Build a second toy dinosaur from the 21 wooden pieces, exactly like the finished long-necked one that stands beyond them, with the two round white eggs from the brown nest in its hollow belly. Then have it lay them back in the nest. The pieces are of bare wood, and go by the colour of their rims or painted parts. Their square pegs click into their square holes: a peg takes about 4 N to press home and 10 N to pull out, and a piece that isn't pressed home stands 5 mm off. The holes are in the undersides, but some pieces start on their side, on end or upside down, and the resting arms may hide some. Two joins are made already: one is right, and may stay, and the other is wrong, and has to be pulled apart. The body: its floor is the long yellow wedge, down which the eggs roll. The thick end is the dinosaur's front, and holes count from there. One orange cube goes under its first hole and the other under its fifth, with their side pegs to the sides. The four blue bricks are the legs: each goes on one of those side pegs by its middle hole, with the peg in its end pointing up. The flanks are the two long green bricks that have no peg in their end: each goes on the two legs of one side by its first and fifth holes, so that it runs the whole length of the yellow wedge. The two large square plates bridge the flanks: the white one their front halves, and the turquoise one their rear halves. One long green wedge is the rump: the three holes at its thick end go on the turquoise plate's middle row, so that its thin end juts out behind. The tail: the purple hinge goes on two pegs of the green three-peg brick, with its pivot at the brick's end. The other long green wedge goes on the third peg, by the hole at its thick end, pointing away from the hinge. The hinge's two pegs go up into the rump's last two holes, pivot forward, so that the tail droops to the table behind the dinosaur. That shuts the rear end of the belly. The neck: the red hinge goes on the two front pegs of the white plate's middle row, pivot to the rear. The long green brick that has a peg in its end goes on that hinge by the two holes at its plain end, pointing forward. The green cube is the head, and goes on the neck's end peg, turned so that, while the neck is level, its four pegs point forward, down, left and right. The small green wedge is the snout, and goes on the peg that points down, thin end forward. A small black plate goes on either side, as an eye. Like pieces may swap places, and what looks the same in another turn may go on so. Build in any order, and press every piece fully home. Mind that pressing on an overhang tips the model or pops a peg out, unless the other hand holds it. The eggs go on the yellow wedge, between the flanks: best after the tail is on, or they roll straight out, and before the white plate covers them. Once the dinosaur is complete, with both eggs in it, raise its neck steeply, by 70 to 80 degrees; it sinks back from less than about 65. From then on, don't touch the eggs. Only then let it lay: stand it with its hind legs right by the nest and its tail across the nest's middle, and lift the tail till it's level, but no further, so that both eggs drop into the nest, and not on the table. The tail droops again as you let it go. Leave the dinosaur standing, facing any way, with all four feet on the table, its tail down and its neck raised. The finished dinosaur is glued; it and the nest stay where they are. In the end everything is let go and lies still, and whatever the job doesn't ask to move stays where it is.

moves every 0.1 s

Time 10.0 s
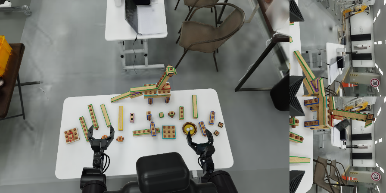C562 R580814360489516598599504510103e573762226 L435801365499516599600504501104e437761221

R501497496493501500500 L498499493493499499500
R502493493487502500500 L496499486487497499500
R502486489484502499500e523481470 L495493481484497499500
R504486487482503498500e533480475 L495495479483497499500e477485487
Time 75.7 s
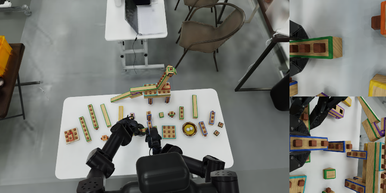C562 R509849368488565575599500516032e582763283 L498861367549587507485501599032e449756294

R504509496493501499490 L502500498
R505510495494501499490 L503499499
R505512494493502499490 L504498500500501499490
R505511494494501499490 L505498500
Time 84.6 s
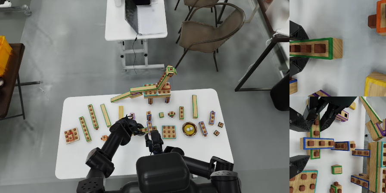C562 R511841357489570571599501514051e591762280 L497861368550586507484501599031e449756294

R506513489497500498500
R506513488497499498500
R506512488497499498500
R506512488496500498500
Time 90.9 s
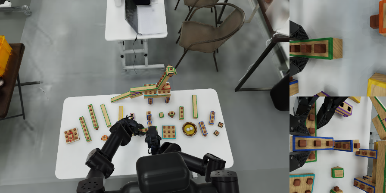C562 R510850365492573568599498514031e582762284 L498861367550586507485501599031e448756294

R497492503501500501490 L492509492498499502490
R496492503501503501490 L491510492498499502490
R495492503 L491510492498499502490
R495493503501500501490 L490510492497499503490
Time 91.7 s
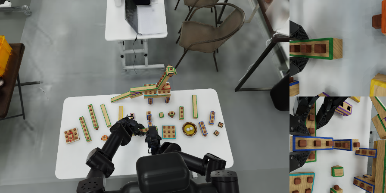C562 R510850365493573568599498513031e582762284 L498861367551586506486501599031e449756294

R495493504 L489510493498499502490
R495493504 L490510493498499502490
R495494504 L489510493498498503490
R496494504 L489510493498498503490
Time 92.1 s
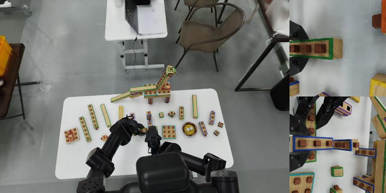C562 R510849365493573568599498513031e583762285 L498861367551586506486502599032e449756295

R496495503 L490510492498499503490
R497495503502498501490 L490510492498499503490
R499495504504497500490 L490510492498499503490
R500496503504496499490 L490510492498499503490
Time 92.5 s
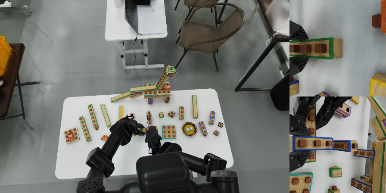C562 R510849365491572569599497515031e583762285 L498861367551586506485501599031e449756295

R500498503504497498490 L490511492498499502490
R500498503502497498490 L490511491498499502490
R500498503500496497490 L490511491498499503490
R500499502503498499490 L490511491498499503490
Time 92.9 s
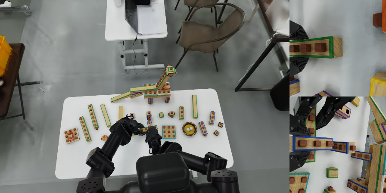C562 R510848366490570571598494519031e584762285 L498860368551586507485501599032e449756295

R500501500506500501490 L490511490498500503490
R501501498503501501490 L490511489498500503490
R501502498498500500490 L490511489498500503490
L490511489497499503490
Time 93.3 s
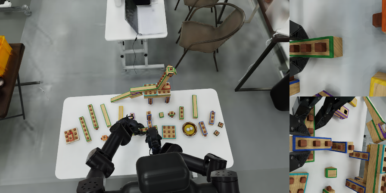C562 R510848366490568573598495519031e584762284 L498861368551586507485501599032e449756294

L490511490497499503490
L490511490498499502490
L490511490498500502490
L490511490498500503490
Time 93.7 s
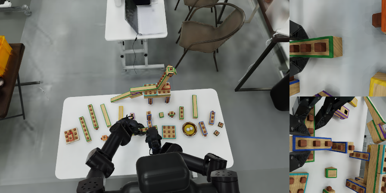C562 R510848366490568573598495519031e584762285 L498861368551586507485501599032e449756294

L490511490497499503490
L490511490497499503490
L490510491498499503490
L490510491498499503490
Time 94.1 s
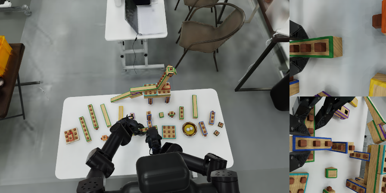C562 R510848366489568572598495519031e584762285 L498861368551586507485501599032e449756294

R500498502501501501490 L490510491498500502490
R499496504502503502490 L490510491498500502490
R498495505503504503490 L490510491498499503490
R498494506504504503490 L490510491498499503490
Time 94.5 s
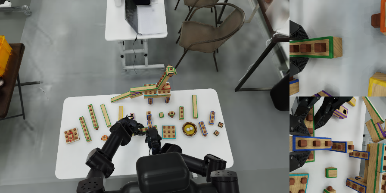C562 R510848366490567574599497517031e583763284 L498861368550586508485500599032e449756294

R499495505504504501490 L491510490497500502490
R499495505504505500490 L492510490497500502490
R500495506502503503490 L492510490497499502490
R501495505500501507490 L492510489497499502490
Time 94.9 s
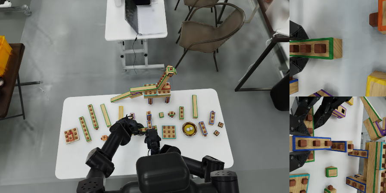C562 R509848366491565575599498514031e581763282 L497861368550586507485501599031e449756295

R502495506500501504490 L493510489498500502490
R501494506502501499490 L493509490
R500494506 L493509490497500502490
R500495506 L492510490497499502490
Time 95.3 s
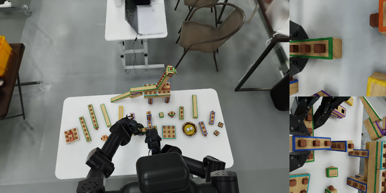C562 R509848366490565575599499514031e582763282 L498861368551586507485501599031e449756294

R500495506 L492509490498499502490
R500495506 L492509490498499502490
R500495506 L492510490498500502490
R501495506 L493510490497500502490
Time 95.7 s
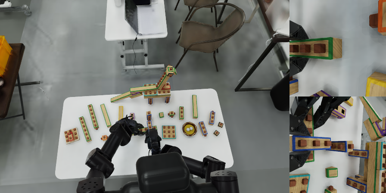C562 R509848366490565575599499514031e582763282 L497861368550586508485500599031e448756294

R501495506 L493509490497500502490
R500495506 L492509491498500502490
R499494506502500500490 L492509491498500502490
R499494506503499499490 L493509490498499502490
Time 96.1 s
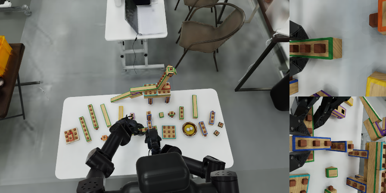C562 R509848366490565575599498515031e582763282 L497861368551586507485501599031e449756294

R498494505504498499490 L493509490497499502490
R498494505504498499490 L493510490497500502490
R498494505503498499490 L493509491498500502490
R498494505501498498490 L493509491498500502490
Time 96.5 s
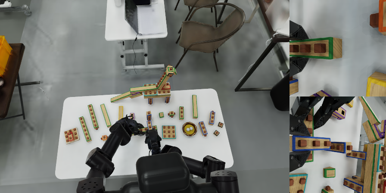C562 R509848366490563577598495517031e582763282 L498861368551586507485501599032e449756295

R498495504504499500490 L492510490498500502490
R498495503507500502490 L492510490498500502490
R498496502503501502490 L492510489497500503490
R497497502498500501490 L492510489497500503490
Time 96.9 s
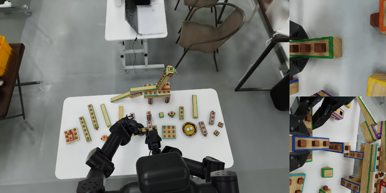C562 R509847366489561579598495518031e582763282 L498861368551586507485501599032e449756295

R498496503 L492510490498500502490
R498496504 L492509491
R498496503 L492509491498499502490
R498496503 L492509491498499503490
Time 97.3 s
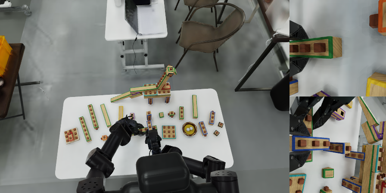C562 R509847366489562578598495518031e582763282 L497861368551586507485501599032e449756294

R498496503 L493509491498500502490
R498496503 L493509491
R498496503 L492509491498500502490
R498496504 L492509491498499502490
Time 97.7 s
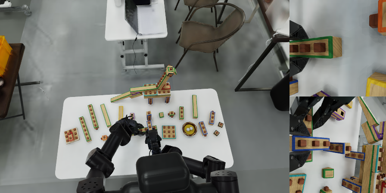C562 R509847366489562578598495518031e582763282 L497861368551586507485501599032e449756294

R498495504503502500490 L493509491498499502490
R498495505504503500490 L493509491498500502490
R498496504504503500490 L493510489497500502490
R498496503504502500490 L493510489497500502490
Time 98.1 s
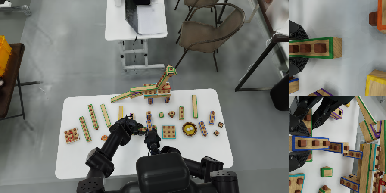C562 R509847367491559580599494515031e580764282 L497861368551586508484500599032e448756294

R498496503505503498490 L494510488497500502490
R498496502505503496490 L494510488497500502490
R499497503502502501490 L494510487497500502490
R500497503499500507490 L494510488497500502490
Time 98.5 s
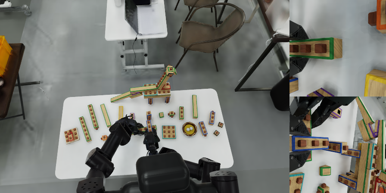C562 R508846367493557582599493513032e577764281 L497861368550586508484500599031e448756295

R501496503500500504490 L494510488497500502490
R501496503501500499490 L495510488497500502490
R500497503 L495510488497500502490
R499497503 L494510488497500502490
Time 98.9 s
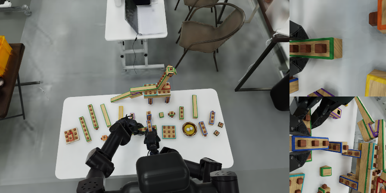C562 R508846367492558581599494514031e579764281 L497861368550586508484500599031e449756295

R499497503 L494510488497500502490
R499497503 L494510488497500502490
R500497503 L494510488497500502490
R500497503 L494510488497500502490
R499497503 L494510488497500502490
R499497503 L494510488497500502490
R501503499496500500490 L495508490
R503508496492500501490 L496506492498500501490
R504508497493500501490 L497506493
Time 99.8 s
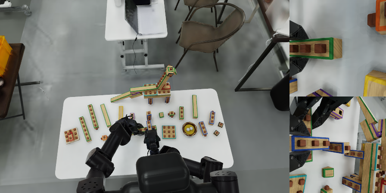C562 R508847367492561579599495514032e580764282 L497861368550586507485501599032e449756295

R505510495493499500490 L499504494
R506512493493499500490 L499503496
R507513492493500500490 L500501498
R507514492494500499490 L501500498500500500490
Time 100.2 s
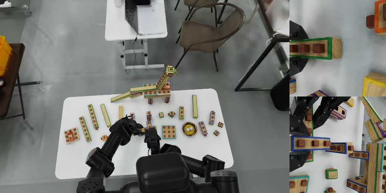C562 R508848366490567574599498515031e582763283 L496861368549587507484501599031e449756295

R507515490493499499490 L501500499
R508516489492499499490 L502499500
R508517488492499498490 L503498501
R508516488494500498490 L503498501
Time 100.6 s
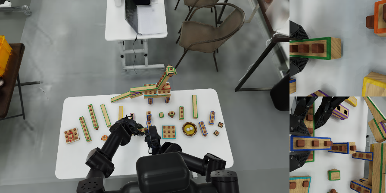C562 R508849366489570570599500516031e582762284 L496861368549587507484501599031e449756294

R507515488496500498490 L503498501
R507515488496500498490 L503498501
R507515488496500498490 L503498501
R507515488496500498490 L502498501
R507515487496499497490 L502498500
R507515487496499497490 L503498500
R507515487497500498490 L503498501
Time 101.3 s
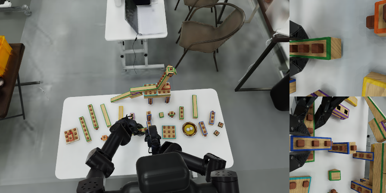C562 R508849366489571569599501516031e582762285 L496861368549587507484501599031e449756294

R507515487497500498490 L503498501
R507515487496499497490 L502498501
R507515488496499497490 L502498500
R507515488496500498490 L502498500
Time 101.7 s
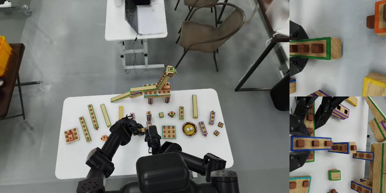C562 R508849366489571570599501516031e583762285 L496861368549587507484501599031e449756295

R507515487497500498490 L502498501
R507515488497500498490 L503498501
R507515488496499497490 L503498501
R507515488496499497490 L502498500
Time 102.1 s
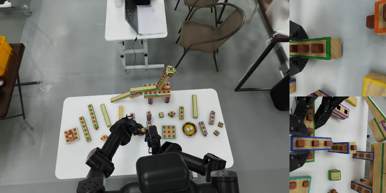C562 R508849366488571570599501516031e582762284 L496861368549587507484501599031e449756295

R507515488496500497490 L502498500
R507514487497500498490 L503498500
R507514487497500498490 L503498501
R507514488497499498490 L503498501
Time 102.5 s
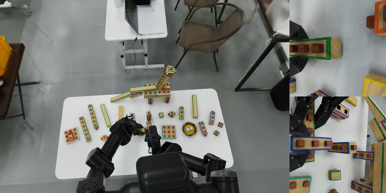C562 R508849366489571570599501515031e582762284 L496861368549587507484501599031e449756294

R507514488496499497490 L502498501
R507514488496500497490 L502498501
R506513488497500498490 L501499500
R505512489497499499490 L500500500
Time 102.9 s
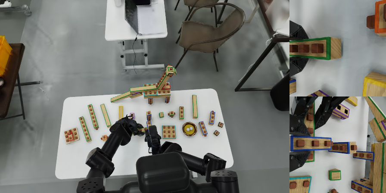C562 R509849366489571569599501516031e583762285 L497861368549587507484501599031e449756295

R505512489497499498517 L500500500500500500517
R505512489497499498517 L500500500500499500517
R505512489497500498516 L500500500500499500515
R505510491497500498507 L495503499499499501507
